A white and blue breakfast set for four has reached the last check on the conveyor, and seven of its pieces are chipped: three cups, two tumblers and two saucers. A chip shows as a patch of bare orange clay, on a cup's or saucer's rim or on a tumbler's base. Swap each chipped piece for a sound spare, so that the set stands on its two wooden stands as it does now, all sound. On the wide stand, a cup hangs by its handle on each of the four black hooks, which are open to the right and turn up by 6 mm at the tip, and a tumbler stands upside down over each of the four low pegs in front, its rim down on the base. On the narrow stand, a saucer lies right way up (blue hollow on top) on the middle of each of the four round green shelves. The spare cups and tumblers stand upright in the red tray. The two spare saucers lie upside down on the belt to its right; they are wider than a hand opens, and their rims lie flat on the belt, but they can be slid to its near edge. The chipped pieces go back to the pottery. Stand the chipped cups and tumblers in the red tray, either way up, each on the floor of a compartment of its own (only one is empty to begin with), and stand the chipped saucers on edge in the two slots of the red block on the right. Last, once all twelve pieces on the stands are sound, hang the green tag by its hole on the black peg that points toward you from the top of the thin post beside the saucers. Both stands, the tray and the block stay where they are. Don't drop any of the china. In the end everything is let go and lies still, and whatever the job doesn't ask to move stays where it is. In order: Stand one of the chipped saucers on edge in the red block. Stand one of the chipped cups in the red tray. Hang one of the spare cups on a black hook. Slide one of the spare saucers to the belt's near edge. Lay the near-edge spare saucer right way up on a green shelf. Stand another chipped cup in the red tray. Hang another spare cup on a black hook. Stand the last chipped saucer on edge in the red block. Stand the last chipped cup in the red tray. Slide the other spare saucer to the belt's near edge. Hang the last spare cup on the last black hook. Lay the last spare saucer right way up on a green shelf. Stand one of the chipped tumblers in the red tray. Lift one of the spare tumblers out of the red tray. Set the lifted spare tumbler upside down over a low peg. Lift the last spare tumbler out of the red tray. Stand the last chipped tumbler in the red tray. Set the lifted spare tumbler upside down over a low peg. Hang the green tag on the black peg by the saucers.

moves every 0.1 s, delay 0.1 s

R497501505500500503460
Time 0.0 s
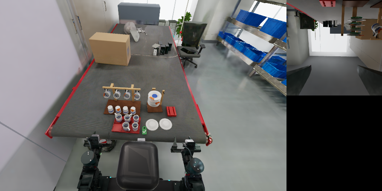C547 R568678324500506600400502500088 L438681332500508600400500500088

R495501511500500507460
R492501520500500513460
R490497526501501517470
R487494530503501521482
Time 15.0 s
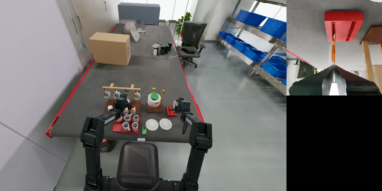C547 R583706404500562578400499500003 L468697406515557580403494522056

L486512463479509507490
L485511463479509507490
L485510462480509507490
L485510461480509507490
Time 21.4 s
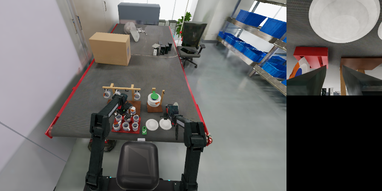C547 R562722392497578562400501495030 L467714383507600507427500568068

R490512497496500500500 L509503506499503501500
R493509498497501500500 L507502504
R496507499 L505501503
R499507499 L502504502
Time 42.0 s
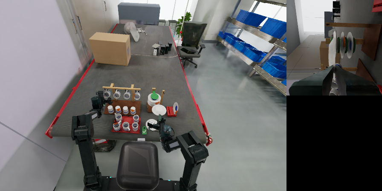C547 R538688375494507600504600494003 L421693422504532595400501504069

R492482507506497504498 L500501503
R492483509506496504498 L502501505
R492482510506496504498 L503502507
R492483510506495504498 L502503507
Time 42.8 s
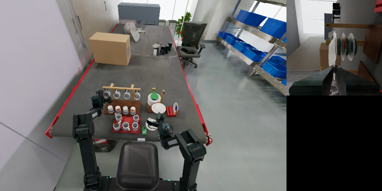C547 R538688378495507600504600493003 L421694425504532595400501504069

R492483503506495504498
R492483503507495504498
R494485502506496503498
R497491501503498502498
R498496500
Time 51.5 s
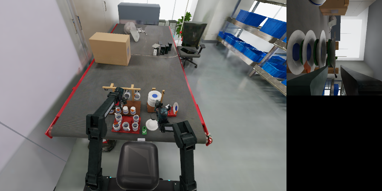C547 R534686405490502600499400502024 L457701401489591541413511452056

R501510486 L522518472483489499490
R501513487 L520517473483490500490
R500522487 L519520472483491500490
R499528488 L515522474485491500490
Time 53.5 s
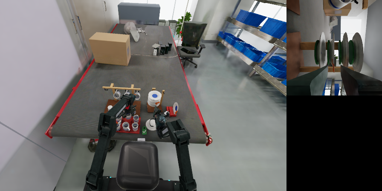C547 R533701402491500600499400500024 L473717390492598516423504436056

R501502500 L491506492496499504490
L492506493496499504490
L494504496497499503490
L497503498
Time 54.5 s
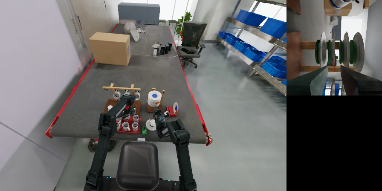C547 R533702402491501600499400501024 L471719388488599512424499436056

L499515501
L500516501500499499490
L500515502
L501514501
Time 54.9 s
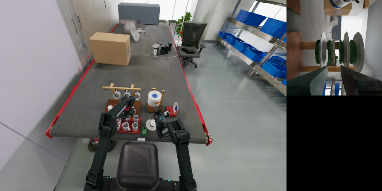C547 R533702402491501600499400501024 L471724388488599512424499435056

L501509501
L501504501
L501501500500500499514
L501501500499500499513
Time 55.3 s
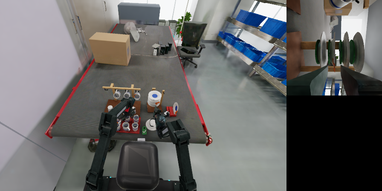C547 R533702402491501600499400501024 L471726388488599512424499435058

L501501500499500499510
hold
hold
hold
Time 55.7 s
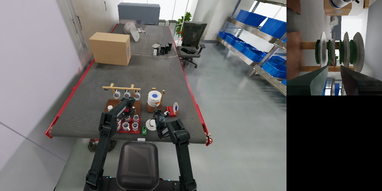C547 R533702402491501600499400501024 L471727388489599512424499435068

L502492498
L504484498500501499500
L504477497
L503472497
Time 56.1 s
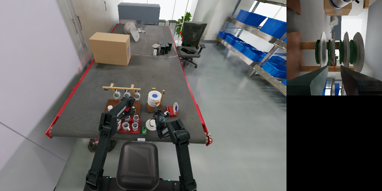C547 R533702402491501600499400501024 L471724387489599510424498435068

L489472497500496498500
L476476495498493497500
L466482497497493497500
L466487500498495498500
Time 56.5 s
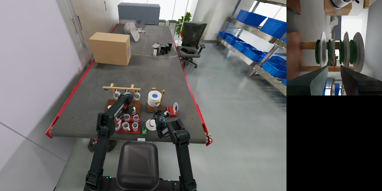C547 R533702402491501600499400501024 L464716386491599507428499430068

L474491501499497498500
L486492501
R500500503 L490495502
R500500505 L490497502
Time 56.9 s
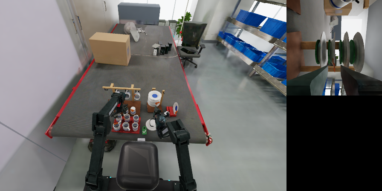C547 R533702402491501600499400501024 L456715387493600505431499428068

R499500506 L489499502
R499500505 L490499503
R499500504 L494498503501500500500
R499500504 L497499502
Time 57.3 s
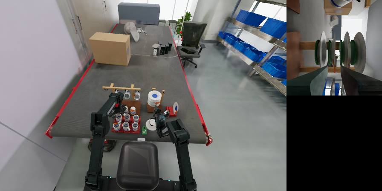C547 R533702404492501600499400501024 L452716387493600505431498427068

R499500505 L499502502
R498500506 L499506502
R499499506 L499506502
R498500503 L500504501
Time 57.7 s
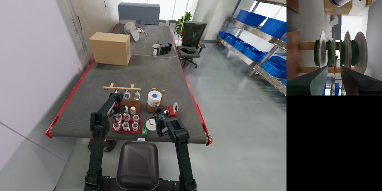C547 R533702406492501600499400501024 L452717387493600505431499427068

hold
hold
hold
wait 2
L499506501
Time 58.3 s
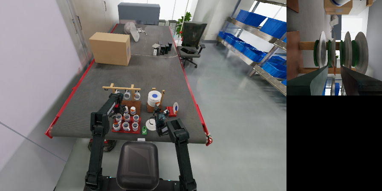C547 R533702406492501600499400501024 L452718387493600506431499428068

L499512501
L499516502
L499517502
L499516502
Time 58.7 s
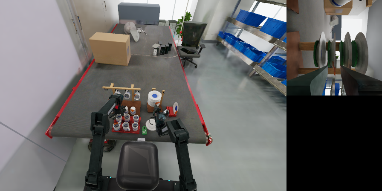C547 R533702406491501600499400501024 L452723387493600505431499428068

L499514502
L500508502
L500503501
R500499506 L500501501500500499472
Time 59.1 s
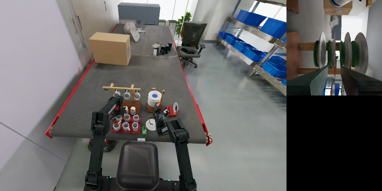C547 R533702406491501600499400501024 L452726388493600506431499428068

R499499512 L500500501500500499472
R499500514 L500500500500500500484
R500502513 L500500500500500500485
R502502508 L500500500500500500485
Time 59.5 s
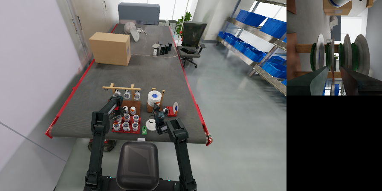C547 R532701411491501600499400501024 L452727388494600506431500428056

R502501503
R502500501 L500492500
L500485500
R502500501501500501476 L501474500502500500490
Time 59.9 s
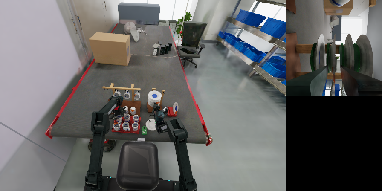C547 R532702411491501600499400501024 L452725388494600505431500428056

R502500500501500501476 L501470499
R501499500501500501489 L500472500503500500490
L500476500503500500490
L501479499
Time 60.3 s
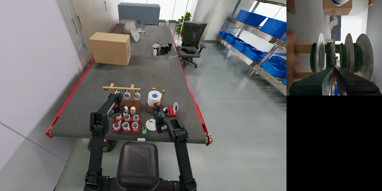C547 R532702412491500600500400500003 L452717388494600508431501428056

L501480500502500500490
L501482500
L501484500
L501487500502500500490
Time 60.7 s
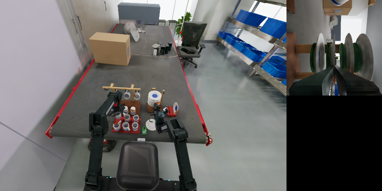C547 R532702412491500600500400500003 L452713388494599508431502428056

L501488500
L501488500
L501487500502500500490
L501486500
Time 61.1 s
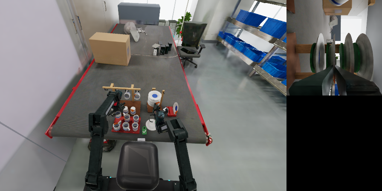C547 R532702412491500600500400500003 L452710388494599509431502428056

L501489500
L501492500
L501493500
L501493500
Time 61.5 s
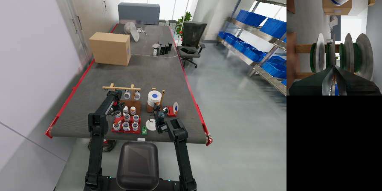C547 R532702412491500600500400500003 L452709388494599510431503428056

L501493500
L500495501
L500497500
hold
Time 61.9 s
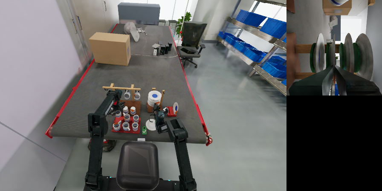C547 R532702412491500600500400500003 L452708388494599511431504428056

hold
hold
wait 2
R501497497
R501494493
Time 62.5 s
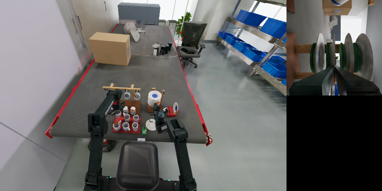C547 R532702411491500600500400500003 L452707388494599511431504428056

R501495486
R501495482
R502496476
R503496472
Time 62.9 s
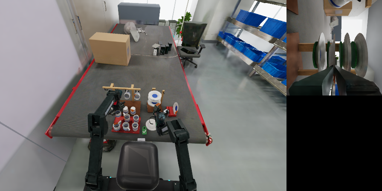C547 R532701404490501600500400501003 L452707388494599511431504428056

R505495468500501500498 L492497507504501501490
R505494466498501500498 L485494514507503503490
R505493468497501500498 L478490525511506504490
R504493470497501500498 L473488530513507505490
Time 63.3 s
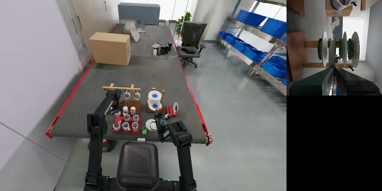C547 R534701393490504599499400504003 L449706391493599515429506430056

R504494475497501500498 L476487529513507504490
R507494482497500498498 L478486529514508504490
R512494488497500496498 L477485531516508505490
R512496491497499495498 L479487529514508505490
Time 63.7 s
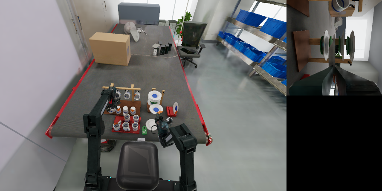C547 R536699383491508599498400508003 L439702401490594533423514438056

R520497502497497491498 L481488527515509505490
R528496512496496487498 L482488525516509505490
R526496513497497488498 L487489522515508504490
R524495514497495487498 L493490518515508503490
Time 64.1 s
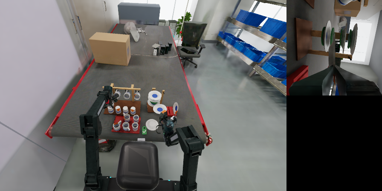C547 R546697385490513599486402512003 L432699409488586549417518447056

R525496515496493485498 L496493515516509504490
R527494515497495486498 L498492514515509504490
R526495514497494483498 L498490515518510504490
R524497515496492481498 L498490513521511505490
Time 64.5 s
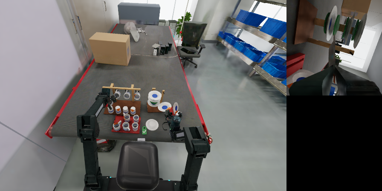C547 R555697391486520597469406515003 L431699411490577562411521459056

R522497514495492479498 L497490514523512506490
R516499511495492478498 L498487515524512507490
R508501508495492478498 L499486515524512507490
R506501507495492478498 L499485514524513507490
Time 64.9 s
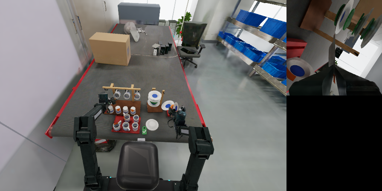C547 R563697395484531594445418517003 L430699413494560580406523475056

R506501507495492478498 L499486513524513507490
R507501507495492478498 L499487512524513507490
R508501507495493478498 L500488511524513507490
R509502507495493478498 L501492509523513507490
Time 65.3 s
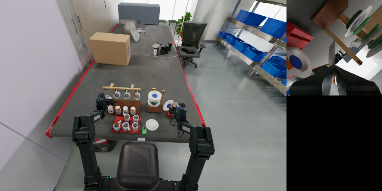C547 R565697398484541590424437516003 L428697416502537593402520494056

R509503506495493478498 L501490508523513507490
R510503506495494478498 L501489507523513508490
R510502507495493478498 L501489506522512508490
R509502507495493478498 L502491505521512508490
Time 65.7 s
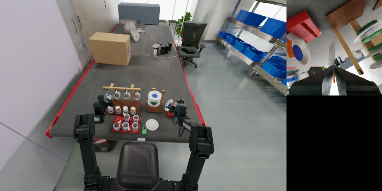C547 R567699400487550586411456512003 L428696418512517598401514509056

R509502507495493478498 L502492508518510506490
R509502506495493477498 L502492512515508505490
R507501506496494480498 L504492521510506504490
R506500505496495484498 L506495525506504503490
